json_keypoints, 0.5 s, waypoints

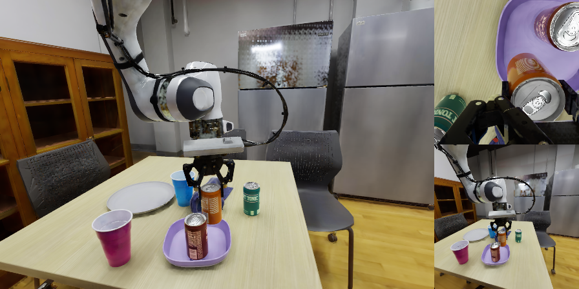R 503 -159 139, -1 -2 -100, -34 94 -2, 58. Camera -16 -301 427, 94 22 -26, 21 -98 -4
{"arm": {"points": [503.8, -156.2, 258.9, 516.2, -195.2, 139.5, 489.4, -121.9, 138.3]}}

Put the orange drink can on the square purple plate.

{"arm": {"points": [504.9, -156.0, 211.8, 511.1, -174.0, 91.9, 498.1, -138.5, 91.8]}}
